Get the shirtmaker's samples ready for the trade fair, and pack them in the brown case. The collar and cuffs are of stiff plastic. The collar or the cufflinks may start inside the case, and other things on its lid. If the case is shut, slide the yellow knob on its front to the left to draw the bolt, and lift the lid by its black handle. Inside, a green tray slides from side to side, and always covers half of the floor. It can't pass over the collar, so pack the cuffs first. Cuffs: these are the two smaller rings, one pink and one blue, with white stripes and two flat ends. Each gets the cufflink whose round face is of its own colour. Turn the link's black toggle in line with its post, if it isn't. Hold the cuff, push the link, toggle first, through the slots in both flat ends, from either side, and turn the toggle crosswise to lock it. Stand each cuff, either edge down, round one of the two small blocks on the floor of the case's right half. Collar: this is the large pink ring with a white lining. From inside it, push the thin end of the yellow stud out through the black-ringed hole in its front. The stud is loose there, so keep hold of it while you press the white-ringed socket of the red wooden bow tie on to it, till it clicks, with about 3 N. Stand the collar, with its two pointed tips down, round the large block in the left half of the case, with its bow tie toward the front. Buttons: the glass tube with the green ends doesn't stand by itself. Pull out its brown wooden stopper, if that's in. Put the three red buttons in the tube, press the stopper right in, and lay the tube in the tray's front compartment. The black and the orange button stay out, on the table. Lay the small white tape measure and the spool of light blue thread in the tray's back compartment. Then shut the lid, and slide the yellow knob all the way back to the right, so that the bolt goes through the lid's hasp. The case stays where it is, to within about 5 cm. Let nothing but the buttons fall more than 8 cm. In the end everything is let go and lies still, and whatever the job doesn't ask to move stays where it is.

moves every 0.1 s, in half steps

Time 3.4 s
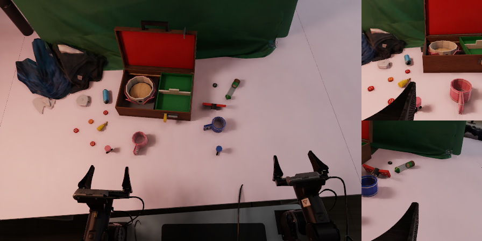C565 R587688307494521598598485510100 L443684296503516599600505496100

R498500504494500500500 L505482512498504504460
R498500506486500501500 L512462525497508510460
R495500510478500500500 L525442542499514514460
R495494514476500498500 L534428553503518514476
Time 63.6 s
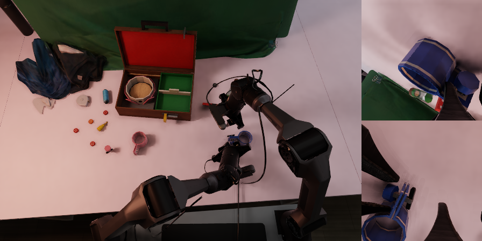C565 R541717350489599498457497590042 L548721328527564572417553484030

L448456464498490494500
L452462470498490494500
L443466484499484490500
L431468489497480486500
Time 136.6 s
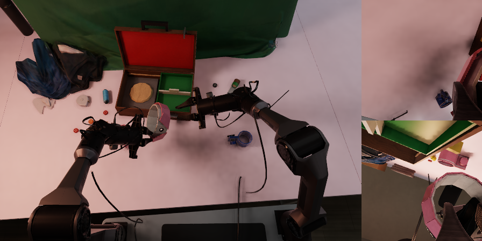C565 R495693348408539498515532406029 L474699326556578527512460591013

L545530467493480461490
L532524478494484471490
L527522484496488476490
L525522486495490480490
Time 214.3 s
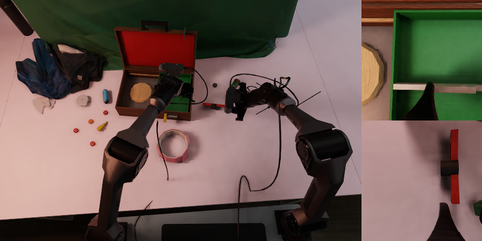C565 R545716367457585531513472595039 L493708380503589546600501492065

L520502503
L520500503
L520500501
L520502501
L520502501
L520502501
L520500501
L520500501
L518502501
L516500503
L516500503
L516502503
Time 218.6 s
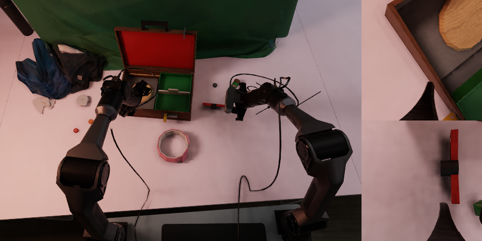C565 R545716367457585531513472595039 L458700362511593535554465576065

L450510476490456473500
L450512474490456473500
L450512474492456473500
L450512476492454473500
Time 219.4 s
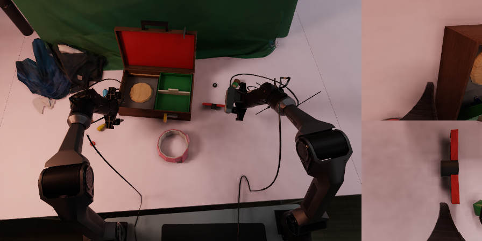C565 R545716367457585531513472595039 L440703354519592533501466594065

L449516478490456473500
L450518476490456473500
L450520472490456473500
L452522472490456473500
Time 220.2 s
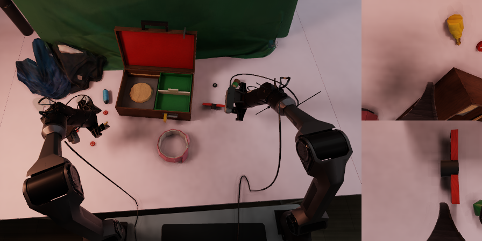C565 R545716367457585531513472595039 L422708347526589537448481583065

L456530475488458473500
L471528480489470479500
L479526480491474481500
L481526483491478481500
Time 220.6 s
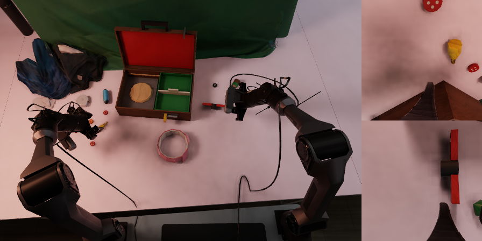C565 R545716367457585531513472595039 L416710345527588538432489573065

L483524483491480481500
L483524485493482483500
L491520485493486485500
L495520486493486487500
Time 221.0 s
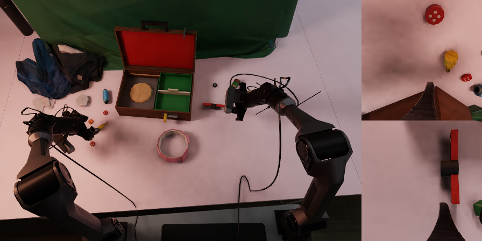C565 R545716367457585531513472595039 L412712344528588539425494566065

L495520486493486487500
L495520486493486487500
L495520488495488488500
L499518490495492490500
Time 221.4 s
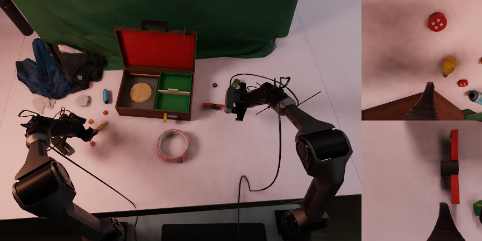C565 R545716367457585531513472595039 L410713343529587540421498561065

L503514492497496492500
L505512492496498494500
L507512492496498494500
L507512492496498494500
L507512492496498494500
L507512492496498494500
L507512492496498494500
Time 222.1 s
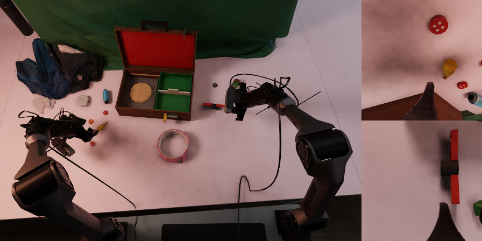C565 R545716367457585531513472595039 L410714342529587539420499560065

L504510494496498494500
L504506496
L502502498
hold
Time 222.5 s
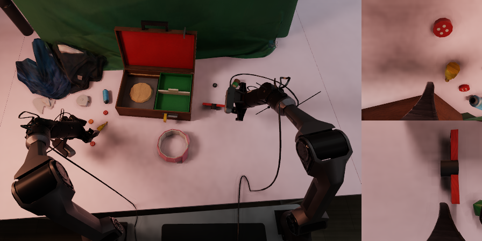C565 R545716367457585531513472595039 L410715342530587539420501560065

hold
R496512506 L506512502500502500494
R489524509500498502500 L509524509500502498494
R485530511 L511530511500502500488
R483534511 L511530515502502502488
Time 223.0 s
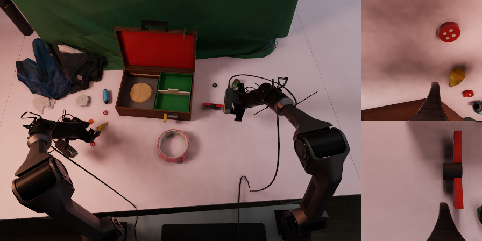C565 R543718368456585530512473595039 L412719342532587538420504559053

R485530513 L509526515502502502488
R489526513 L509522515502502502488
R491522513 L507516511502502502490
R493522512 L507516511502502502495
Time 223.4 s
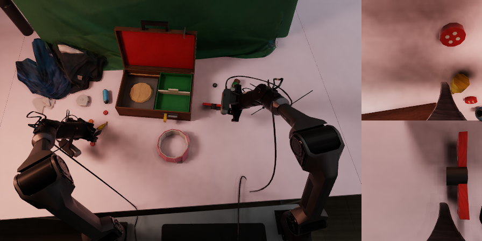C565 R541721369456585530511473596039 L413722344532587538419504559038

R493522512 L505516510
R491522511 L505516510
R493518510 L505512508
R497512508 L504508506
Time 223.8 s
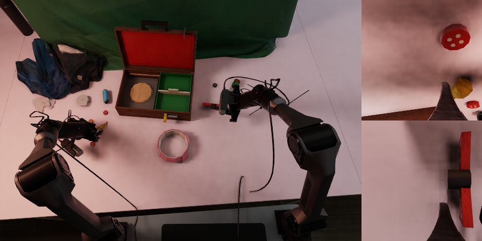C565 R540723369456585530511473596039 L413724345532587538419504559037

R499510508 L502504504
R499508508 L502502504
R500508506 L502502504
R500508506 L502502504
R500508504 L502502504
R500508504 L502502504
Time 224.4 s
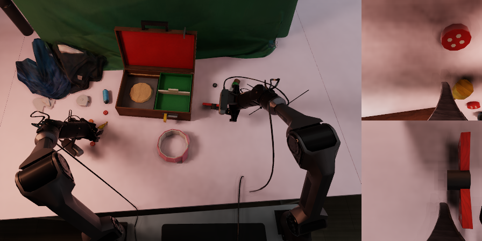C565 R540723370456585530511472595039 L413724345532587538419504559037

R502508504
R502508504
R502508504
R502508504
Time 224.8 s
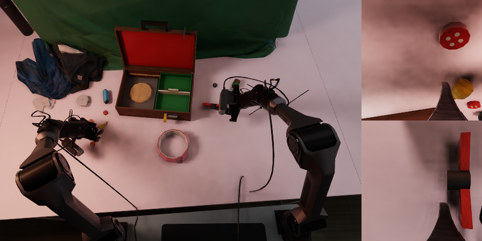C565 R540723370456585530511472595039 L414725345532587539420503560037

R502508504
R502508504
R500506502
hold
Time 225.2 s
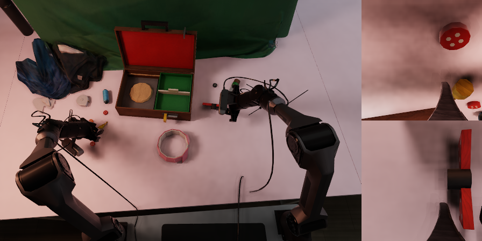C565 R540724370456585530512472595039 L414725345532587539420503560037

hold
hold
R500502502500500502461 L500500500500500500463
R500502502500500502461 L500500500500500500463
R500500502500500500476 L500500500500500500478
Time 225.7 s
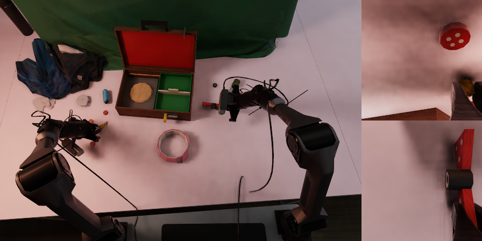C565 R540724370456584530512472595009 L414725345532587539420503560016

R500502498498500500492 L500500500500500500485
R500502498498500500492 L500500500500500500485
R502502498498500500492 L500500500500500500485
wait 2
R500486498 L500486498
R500472496 L502472498
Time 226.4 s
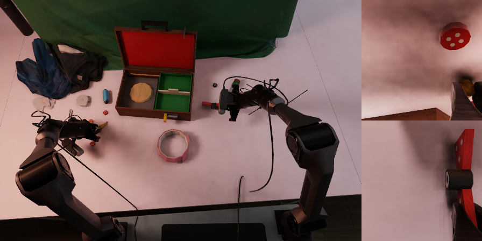C565 R540724371456584531512472595009 L414724345532587539420503560016

R497442486498510502491 L525452494502510500490
R492414473498518504491 L545434489502520498490
R489408461496528506491 L567436483502530496490
R486424449494532506491 L578448480502534496490
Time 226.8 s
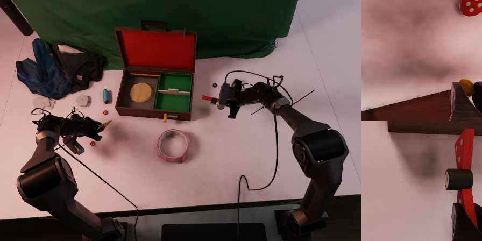C565 R538711368457583535523472593009 L421717344537586536426503567016

R490446449492530503491 L570460481502530496490
R490456449492530503491 L574468477502532496490
R491456453494534506491 L578470474502536496490
R493460461496532504491 L572474477502532496490
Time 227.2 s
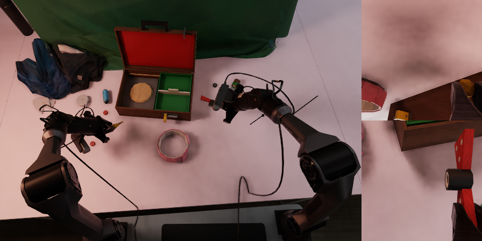C565 R536704360462584538539478589009 L433712341544584530439504579016

R493462461498534506491 L576474477502534494490
R493462459498536506491 L580476476502534494490
R495468464498532504491 L572478477502530494490
R495470464500534504491 L574480477504532494490
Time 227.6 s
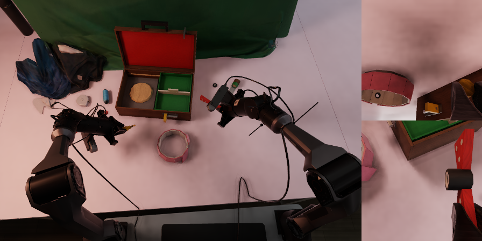C565 R533699354467584542555481581009 L445710338551583523454504589016

R495474460498536506491 L580482476504534494490
R495478464498532506491 L572482479504530494490
R495482464498532506491 L574486477502532494490
R495486458498534504491 L578488476502534494490
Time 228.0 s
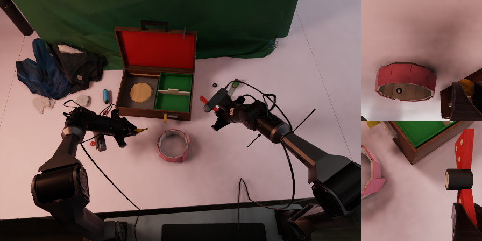C565 R531695348472584546569484570009 L456709335556581515470503595016

R497490460498532504491 L570490479502530494490
R497494458496534504491 L574494477502532494490
R497498456496536504491 L578498476502534494490
R499502460496532504491 L570500479500530494490
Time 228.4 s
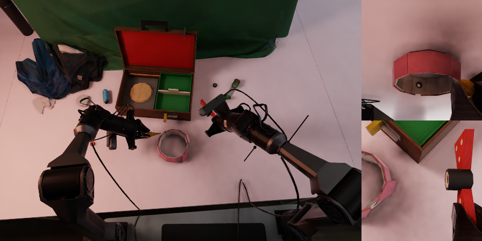C565 R528695341479585549582488557009 L469709332560580506488502599016

R499506460498534504491 L572504477500532494490
R499510458498534504491 L576506479503534492490
R501510462498532504491 L569504483502530494490
R499518458498536504491 L567512487502530494490
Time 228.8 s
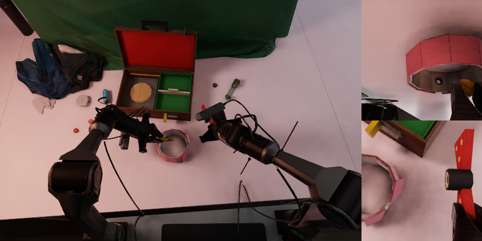C565 R526697335485585550590491542009 L480712328562578496505502600016

R498524452496542504491 L567522487502530494490
R494538445496548506491 L549538492502522494490
R496550444494550504491 L530548498504512496490
R498562444494550504491 L510542507504504498490
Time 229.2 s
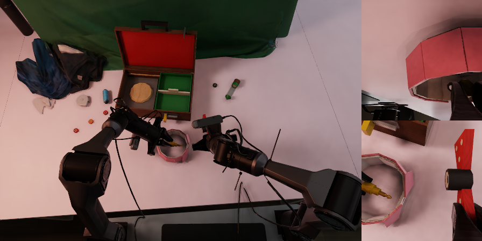C565 R523702325493586550598497519009 L488718327563577489516501599016

R498568444496548502491 L502536506
R505548464498534500491 L500520502
R504550468498530500491 L502508500
R504550470498528498491 L502502500
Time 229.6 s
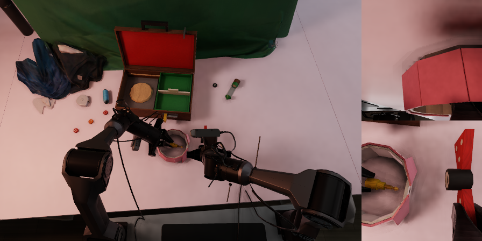C565 R520711318500588548600501499009 L488722327563577489517500599016

R506554470498528498491
R510540479500520496491
R509534489500514496491
R504530494502510496491
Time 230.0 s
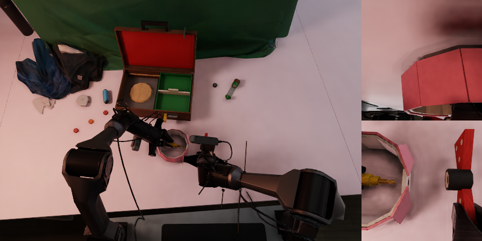C565 R519717314504588546599502488009 L488722327563577489517500599016

R502530494502508496491
R500526496502506496491
R498520498502504498491
R498514500
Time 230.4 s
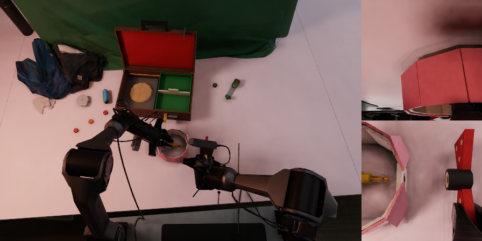C565 R519722313507589546599500483009 L488722327563577489517500599016

R494512504
R490512505
R487510507
R492506505
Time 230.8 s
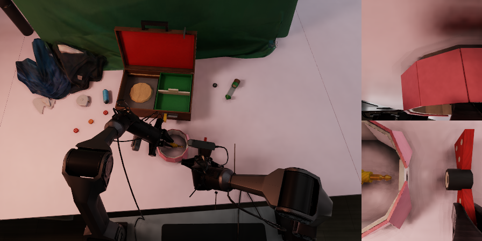C565 R518724313508589546599500483009 L488722327563577489517500599016

R496500506
R498498506
R498498506
R500498504
R500498504
R500498504
R500498504
R502498504
R500498506
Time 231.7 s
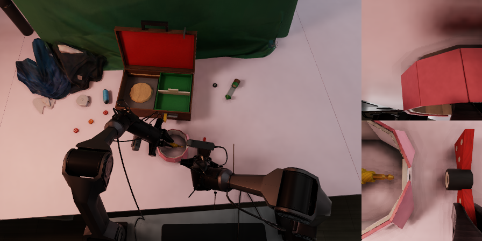C565 R517724313507588546599501483009 L488722327563577489517500599016

R502498504
hold
R502498504
hold
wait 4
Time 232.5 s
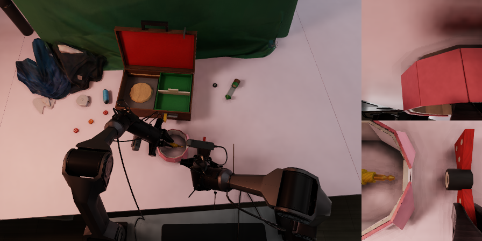C565 R517724314507588547599501484009 L488722327563577489517500599016

hold
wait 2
L504500498500498502490
L510500497500494502490
L510500497500494504490
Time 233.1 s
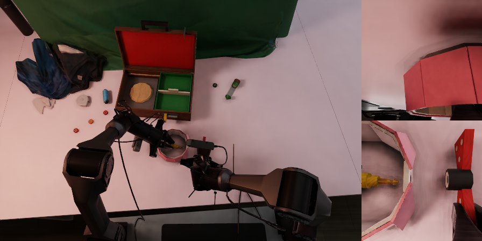C565 R517724314507588547599501484009 L489723326563577488517501598016

L506498502502492504490
L501496508504494502490
L499496508504494502490
L497496508
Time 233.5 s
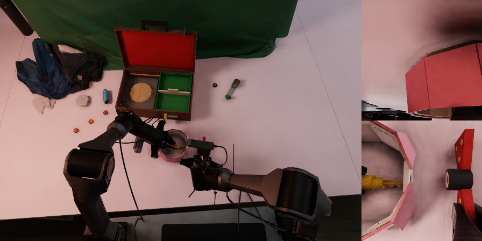C565 R517724314507588547599501484009 L490723325562577489516502599016

L497494508
L497494508
L497494510
L497494510
L497494508
L497494508
L497494510
L497494510
L497494508
L497494508
L497494510
L497494510
L497496508
L497494508
L497494508
L497496510
L497496510
L497494508
L497494510
L497496510
L497496510
L497494510
L497494510
L497496510
L497494510
L497494510
L497496510
L497496510
L497494510
L497494510
L497496508
L497496508
L497494510
L497494510
L497494510
L497494510
L497494510
L497496508
L498498506
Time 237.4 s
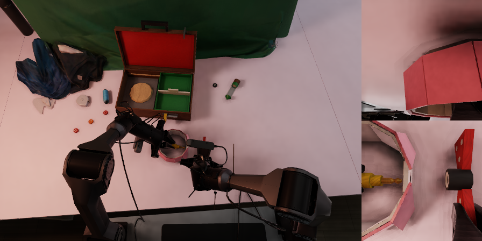C565 R517724314507588547599501484009 L490722326562578490514501599016

hold
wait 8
L506500498
L512500499
L512500497
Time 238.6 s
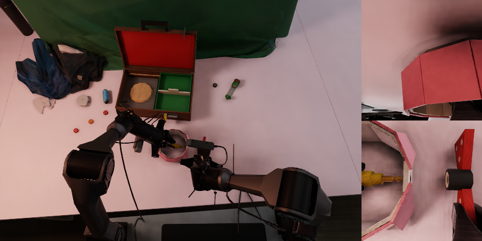C565 R517724314507588547599501484009 L490722326562578491514500599016

L516498497
L518498497
L518498497
L520498497
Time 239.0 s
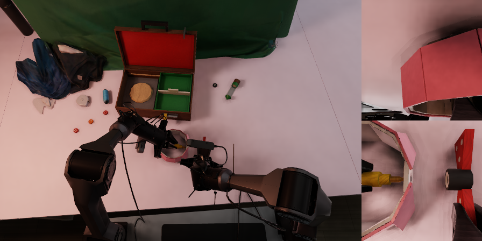C565 R517724314507588547599501484009 L492722326562578491514500599016

L520498497500502498490
L520500497
L520500497
L522500498
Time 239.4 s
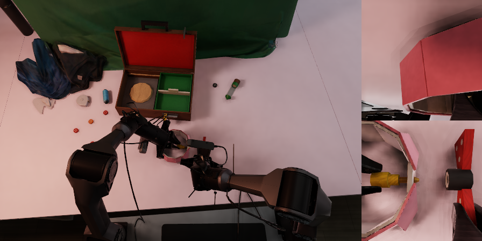C565 R517724314507588547599501484009 L495722325562578491514500599016

L516500499502500498490
L510500501506500498490
L506502500514500497490
L504502500522502496490
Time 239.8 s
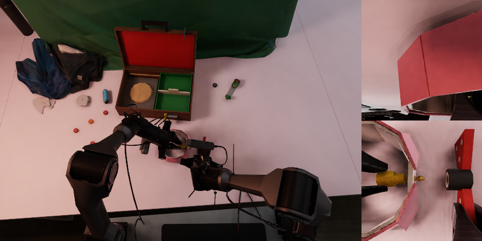C565 R517724314507588547599501484009 L496722325563578495513496599016

L504502500518502497490
L504500500510504499490
hold
hold
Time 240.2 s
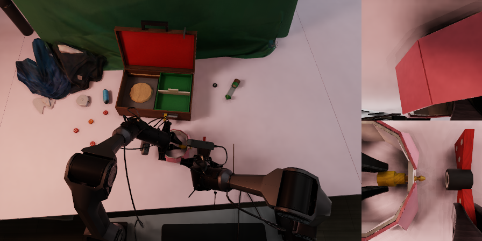C565 R517724314507588547599501484009 L496722325564577499513491599016

hold
R494502502 L502500500
R488502503498500498491 L500500500500500500490
R484502505
R478502504500498498491
R476502502
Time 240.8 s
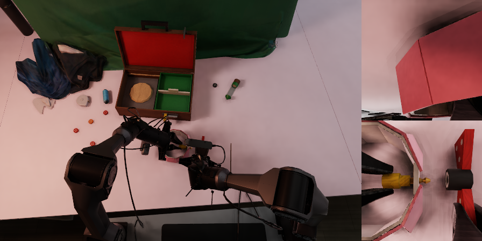C565 R516724314508588547599499483009 L496722325564577498513491599016

R480502503
R484500501
R488500499
R490500499
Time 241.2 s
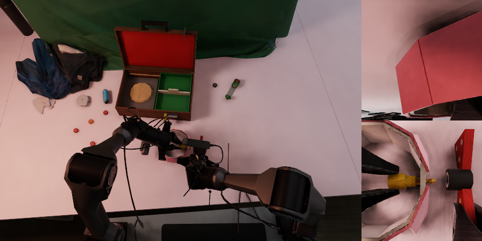C565 R514724315509588547599499484009 L496722325564577498513491599016

R492500499
R492500499
R492500499
R492500499
R492500499
R492502499
R496502498
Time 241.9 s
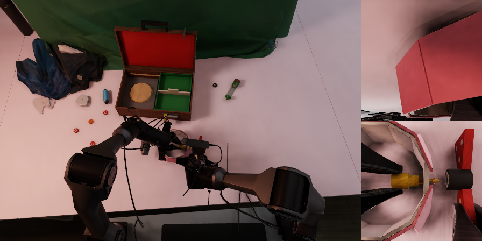C565 R514724315508588547599499484009 L496722325564577498513491599016

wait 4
R500502498
R500500498
hold
hold
hold
R496500500
R490500501
R488500501
R484500503
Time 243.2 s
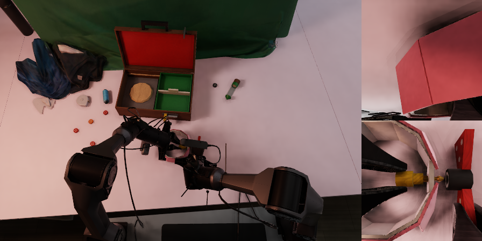C565 R512724315508588547599499484009 L496722325564577498513491599016

R484500503
R484498503
R484498503
R482498503
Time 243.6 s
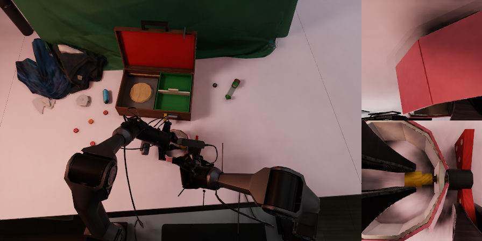C565 R510724315509588547599499484009 L496722325564577498513491599016

R482500503
R480500503500496504491
R476500502501494508491
R472500502501490512491
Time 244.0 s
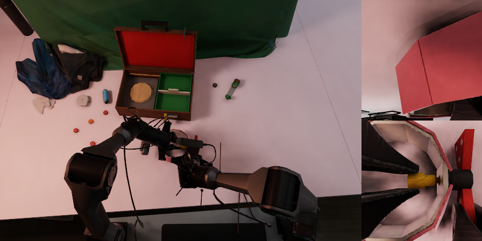C565 R509724315510588547599498483009 L496722325564577499513491599016

R470502504503490516491
R464502505503488520491
R460502505502486522491
R458502505500486522491
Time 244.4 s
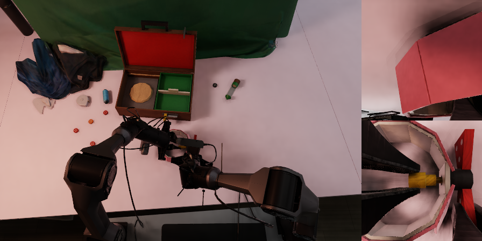C565 R509724316506587548599501486009 L496722326564577499513491599016

R458502503500486522491
R458504501501488520491
R458504501501488518492
R500500500500500500492
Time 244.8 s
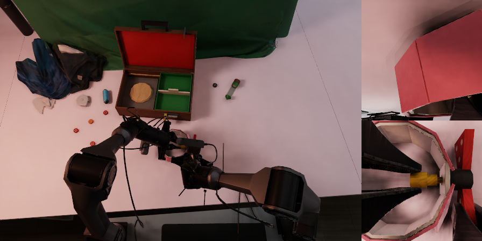C565 R508724316504587549599503486009 L496722326564577499513490599016

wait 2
R496500500
R494498502 L502498500
R492494501 L500494500
R490496501502498504491 L506496500500500496490
R488496503501496508491 L510496501500500494490
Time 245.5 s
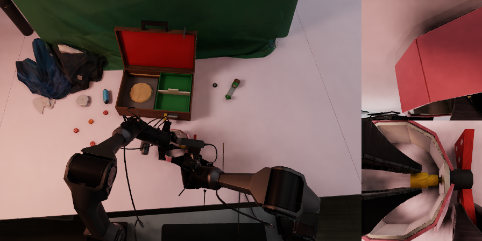C565 R508724316505587549599503486009 L496722326564577499513490599016

R484496505501494510491 L516498499499502490490
R484496505503494510491 L518500499497500486490
R486496503501494510491 L512498499499500490490
R482496503501492510491 L514498499497500490490
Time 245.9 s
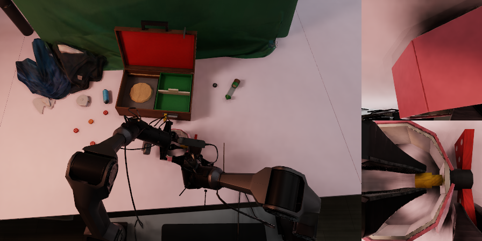C565 R509724316504587549599504485009 L498722326567575499514489598016

R476496502501490512492 L514500497497500490490
R476496502501490512492 L512498495497500490490
R474496500501488512492 L510498495497500492490
R472496500501488512492 L508498495494500494490
